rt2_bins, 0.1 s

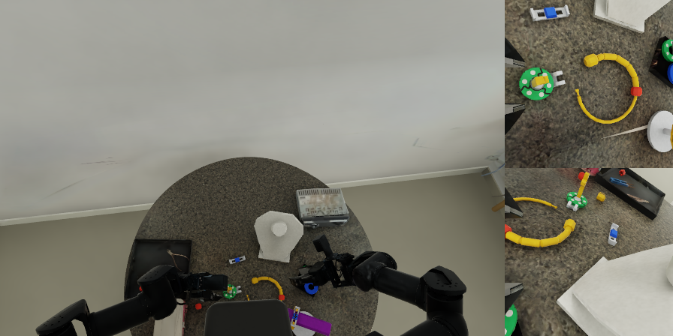R 315 -189 73, 6 73 -68, 56 -59 -59, 65. L 280 95 88, 2 -50 -87, -100 7 -7, 38. Camera 48 -6 1388, 48 -3 -88, -4 -100 1

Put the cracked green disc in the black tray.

0 128 126 128 119 133 118 98 129 126 128 140 126 119 145
